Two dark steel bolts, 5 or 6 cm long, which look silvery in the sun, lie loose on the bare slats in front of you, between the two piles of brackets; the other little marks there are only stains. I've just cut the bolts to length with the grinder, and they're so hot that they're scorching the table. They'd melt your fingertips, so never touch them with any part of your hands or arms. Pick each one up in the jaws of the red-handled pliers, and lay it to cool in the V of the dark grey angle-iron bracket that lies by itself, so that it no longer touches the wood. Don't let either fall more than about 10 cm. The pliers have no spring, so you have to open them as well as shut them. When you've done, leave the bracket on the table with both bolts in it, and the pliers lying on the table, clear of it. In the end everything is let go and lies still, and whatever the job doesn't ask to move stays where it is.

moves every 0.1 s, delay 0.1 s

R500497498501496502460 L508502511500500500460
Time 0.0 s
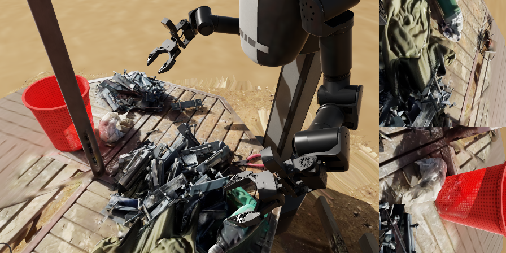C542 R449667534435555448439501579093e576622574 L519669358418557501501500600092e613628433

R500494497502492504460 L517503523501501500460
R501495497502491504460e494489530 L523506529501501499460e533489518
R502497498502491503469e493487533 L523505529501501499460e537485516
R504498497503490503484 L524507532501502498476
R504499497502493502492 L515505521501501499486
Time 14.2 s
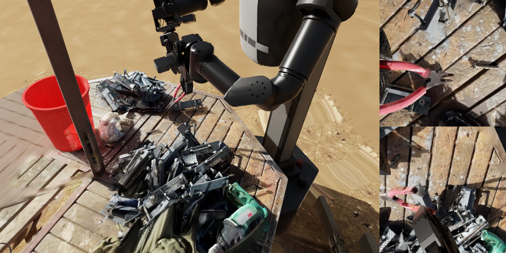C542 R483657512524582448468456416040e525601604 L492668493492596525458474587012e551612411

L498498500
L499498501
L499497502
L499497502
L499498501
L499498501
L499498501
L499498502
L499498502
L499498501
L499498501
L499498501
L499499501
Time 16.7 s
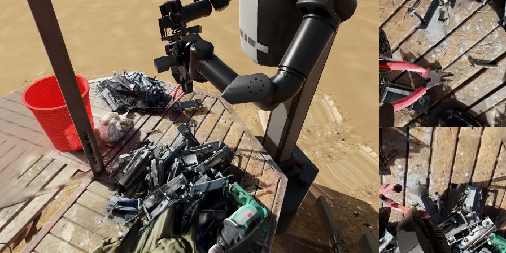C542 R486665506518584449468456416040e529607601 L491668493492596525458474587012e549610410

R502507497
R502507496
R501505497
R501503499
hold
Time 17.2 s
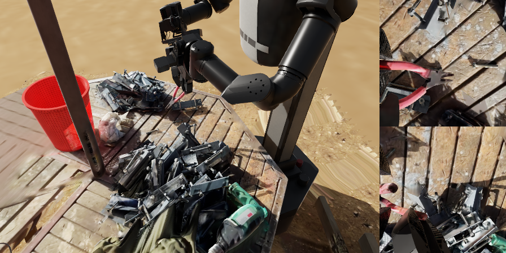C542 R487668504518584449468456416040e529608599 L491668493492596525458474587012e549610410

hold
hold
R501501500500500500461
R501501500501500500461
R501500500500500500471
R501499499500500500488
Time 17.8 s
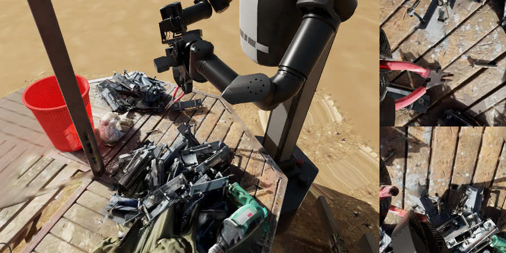C542 R487668505518585450468457416014e528608599 L491668493492596525458474587012e549610410

R501500499500500500488
R501500499500500500488
R489502497498498499490 L489503496501500500490
R477505494497497499490 L478505492
R468510495495495498490 L472511487503501502490
R468515497493493496490 L473517486505502503490e491485489
R471515497493494496490 L478518485504502503490e492486490
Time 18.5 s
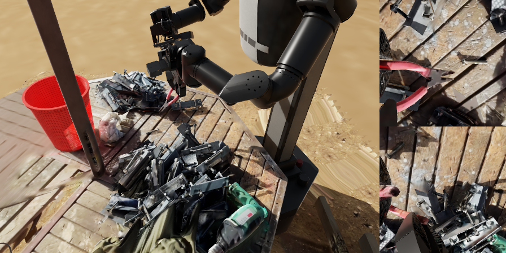C542 R478672503524581447473453416014e520610593 L484672490491595530460469586012e547608409

R477519496495496497490 L482521487
R483523498497497498490 L487525492500499501490
R487522499498498498490 L491524495
R489518499 L494520495
R492511500500499499490 L496513496
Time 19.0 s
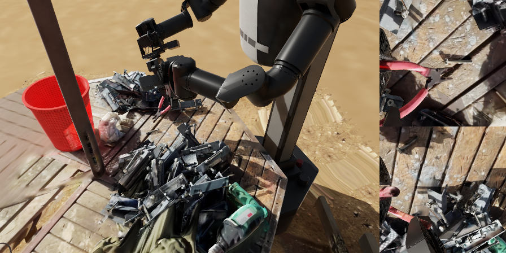C542 R470681502531576443477448418014e508611579 L476681487488594533462465586012e544605409

R495509500 L498511498
R496509500 L499511498
R498509500 L501511498
R499508501 L501510499
R499507501 L501509499
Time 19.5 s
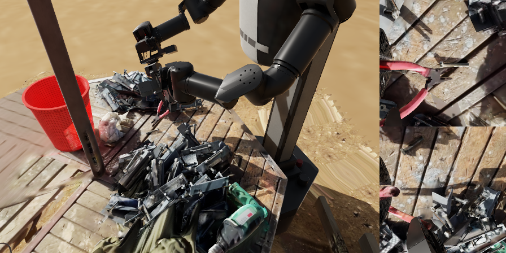C542 R468687502532576443477448418014e503611573 L475687486488594532461465586012e543606411

R499507501 L501509499
R498506501 L501508499
R498506501e493495499 L501508499
R498504501e495495501 L501506499
R499501502 L501503499
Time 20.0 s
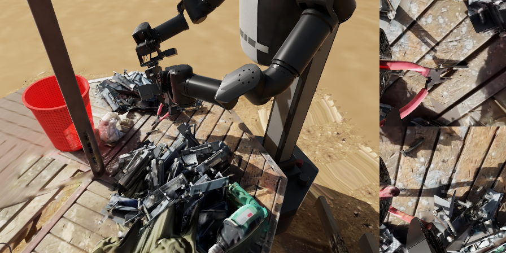C542 R468690502532576443477448418014e502610571 L474690486488594532462466586012e543606412

L502502499
L502502499
L502502499
L502502499
L502502499
L502502499
L501502499
L501502499
L501501499
L501501498
L501501498
L501501499
L501501499
L501501498
L501501498
L501502499
L501502499
L501501499
L501501499
L501501499
L501501499
L501501499
L501501499
R500502499499499500490 L501503499
R501504499 L502504499500498500490
R500505499500498501490 L501505500499497501490
R500506499499497501490 L501506501
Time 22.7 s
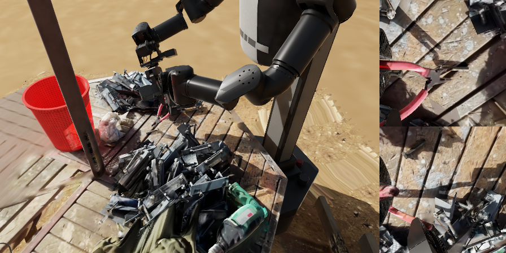C542 R468691502532576443477448418014e500609570 L475691486488594532461466585012e543607412

R500504499 L501504502500498501490
R500504500 L500504502
R501505499500499500490e491492497 L500505502
R500504499e491492497 L500505501
R501504500 L500504502
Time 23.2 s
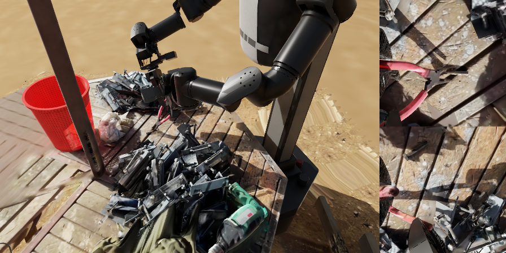C542 R468694502533575443480447418014e497607567 L475694486486594530459466585012e545608412

R501506499 L500506502
R501505499e493495493 L500505502
R501504499 L500504502
R501505499 L500504502
R502504499 L500504501
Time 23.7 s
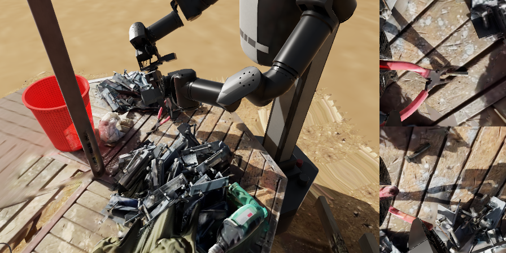C542 R467696502533575443480447418014e495605566 L475696486485594531459466584012e545609413

R500500500 L500500500
L500500500
hold
hold
hold
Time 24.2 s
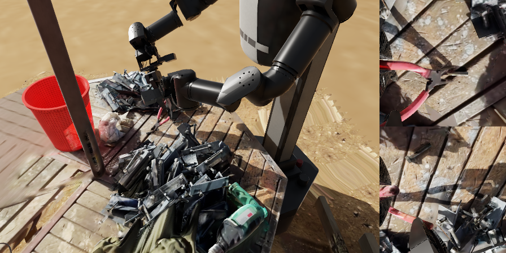C542 R467696502533575443480447418014e495605566 L475696486485594531459466584012e544609414

R502500498502502502490 L500499502498498499490
R503500496504504503490 L499498504496496498490
R507500497503505502490 L500497507495496497490
R506500497504504502490 L500497508496496497490
R506500497504504503490 L500497508496496497490
R505500498503503502490 L500498506498497498490
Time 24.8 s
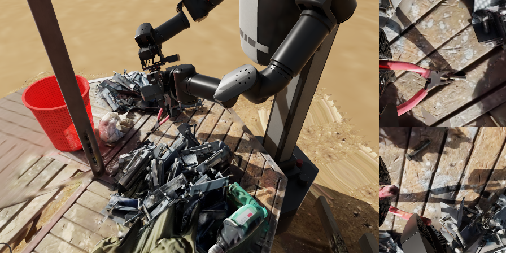C542 R468696500526581447477452416014e503610575 L474695487487597522452475584012e543609417

R505501498 L500498507
R504501496 L498498507
R504501496 L498498507
R504501497 L499498505
R504501497 L499498505
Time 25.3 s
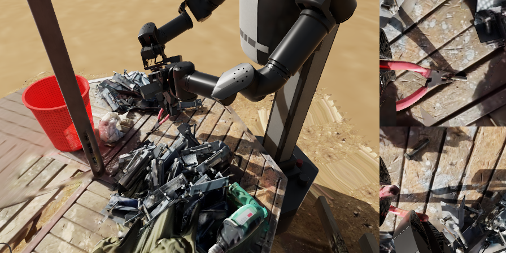C542 R468696500523582448476453415014e506611578 L474695488489597520450477583012e542609420

R504501497 L499498505
R504501497 L499498505
R504500497 L499498505
R503500498 L499498505
R503500498 L499498505
R503500498 L499498505
R504501497 L499498505
R504501496 L499497506
R507485500 L502482509
R510470503 L504466512
R515463510500501501490 L509459519503502501490
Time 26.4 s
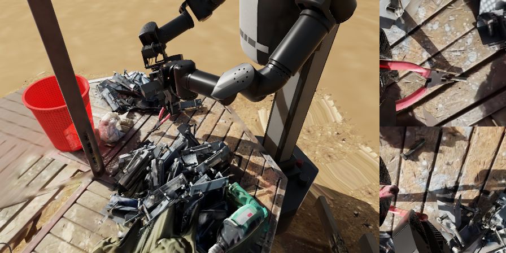C542 R470693500524583449476454415014e509610581 L476692489490598519450478584012e542609419

R521464514501503501490 L514461523504503501490
R526472519501502500490 L519469527505504500490
R527479519501502499490 L521476528505504500490e499497495
R523486515 L517483523504503501490e496494495
R523489516501502499490 L517486524503503501490
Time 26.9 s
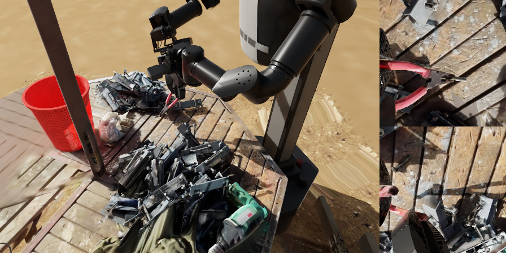C542 R479679509521584450472457415014e518603599 L484678498492597523453476585012e543609416

R526490519501503500490 L520487527504503501490
R524492517 L518488525504503501490
R526495518501501499490 L520491526504503501490e497498503
R528495521502502499490 L522491529504503501490e495497504
R525496518 L519492526503504501490
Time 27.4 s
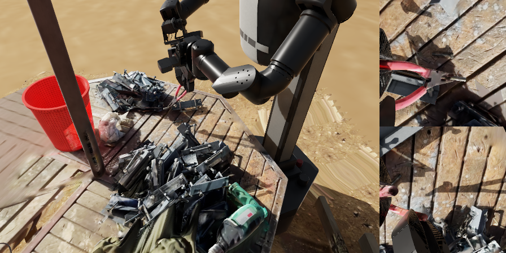C542 R490675519519586452467459415014e525591611 L494675507493596527456473586012e544609417

R526498519501501499490e512473516 L519494526503504500490
R528500521502503499490e514470516 L522496529504503500490
R527501518502502499490 L520496527504503500490
R524502516501501499490 L518498524504503501490e496499506
R521503515501502499490 L516499523504503501490e495497505
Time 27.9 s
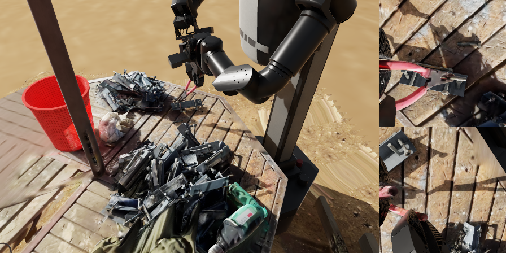C542 R501675529517587454464462415014e532578619 L505676518495595530461471587012e544611420

R520503512501503499490 L515499520504504501490
R517502510 L511497518504503501490
R512501506500501499490 L507496515503501501490
R509502504 L504498513
R508503503 L503499512503501501490
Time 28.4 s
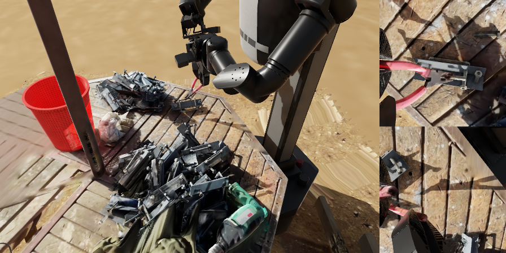C542 R507677535516588455460464416014e542578621 L511678523496595532464469588012e543611422

R507504502500500500490 L503499511503501501490e495497502
R506503502 L502498510e495496502
R506502501 L501498510
R506503501500500499490 L501498510503501501490
R506503502 L501498510503501501490
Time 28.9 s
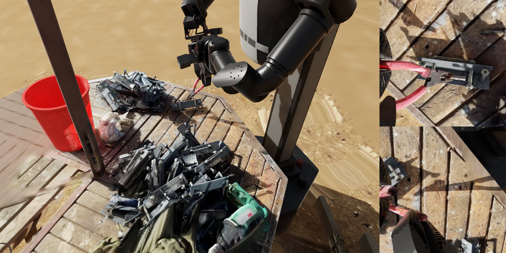C542 R510679537516588456460465416014e544578621 L513680525497594533465468588012e543611423

R505502500 L500497509
R504500499 L499496508
R503499499 L498495507
R503499498 L498494507
R502499498 L498494507
R502499498 L498494507
R503499498 L498494507
R503499498 L498494506
R502499498 L498494506
R500503497500501500490 L496498506503501501490
R499506496501502500490 L493502505503502501490
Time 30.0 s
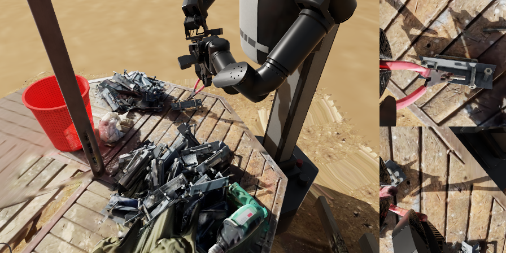C542 R510680538516589456459466416014e545578621 L514681526497594534466467588012e543611423

R499512496 L494508505503502501490
R500516497 L495512505
R502516497 L497512505
R502514497 L498510506
R502511498 L498506506e506506505
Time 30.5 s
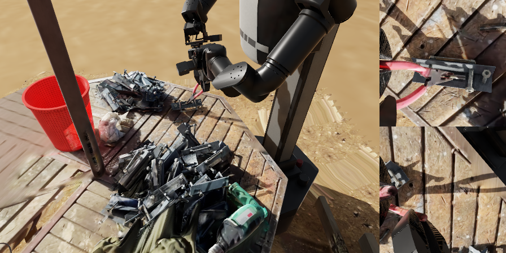C542 R509687538514589457457466416014e542581620 L513688526497594535467466588012e543612423

R502505500 L499502503e507506501
R501500501 L500498501
L498497500
R500499502498499500490 L498498499503501501490
R499499503496498499490 L499499497504502502490
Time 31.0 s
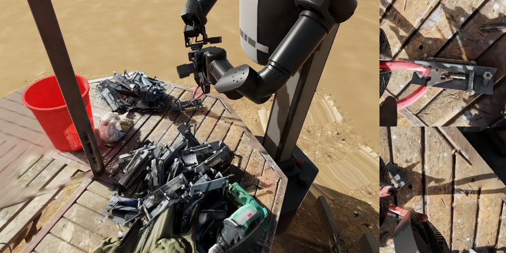C542 R509689538515589456458466416014e541582619 L513690526497593536469465588012e545613423

R498500503497498499490 L498499496504502502490
R498500502498498499490 L498500496503501502490
R498501502497497498490 L498500496503501502490
R499501502 L499500497
L498499499
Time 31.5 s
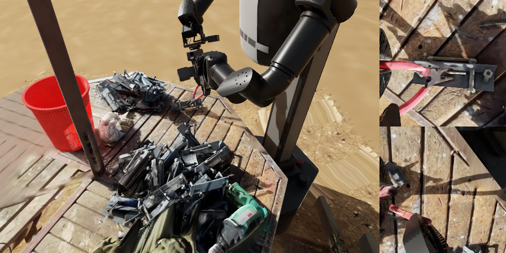C542 R509689539519586452460462417014e538581619 L513691524496591542472459587012e547613419

L498499500
L498499500
L498499500
L498499500
L498499500
L498499500
hold
R500488500 L499487499
R500476498 L498475498
R495464493499499500490 L494462492499499500490
R492458488497497500490 L492456488499497500490
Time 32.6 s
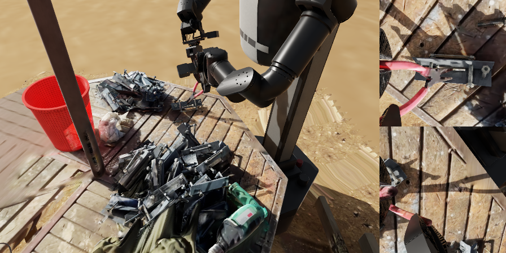C542 R509684539520585452460462417014e537578620 L513686524495591542473459587012e546612417

R484467482494494500490 L487464480498496501490e503494484
R480480477492492499490 L485476473498496501490e505494482
R484489482494493499490 L487486479499496500490
R486500488496495499490 L488500481499496500490
R491507489497496499490 L493505488
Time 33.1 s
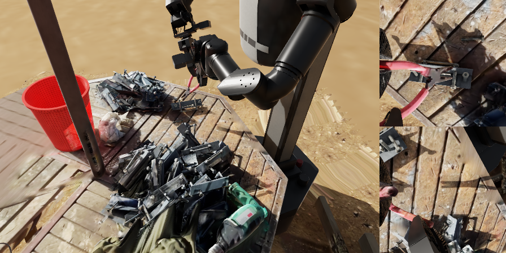C542 R501671530527580446467454417014e522572617 L508671513493592538468462586012e547608410

R486513480496495499490e507562482 L489510481498497500490
R484513479495495499490 L488511480497497500490
R485519482495497500490 L488517484497496500490
R488522487497498500490 L491520490498497500490
R493522490 L495521492499498500490
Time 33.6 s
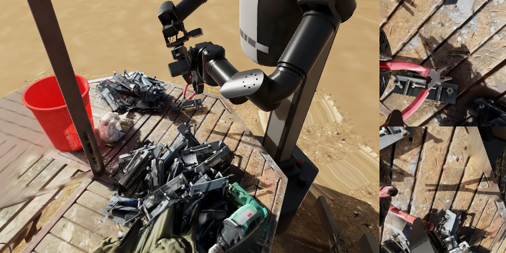C542 R496678522532575443473449418014e522593609 L503678506491594534463465586012e548608407

R494517492499499500490 L496517494499498500490
R497511495 L499511497
R498510497 L500509499
R499510498 L500510499
R499509498 L501510499
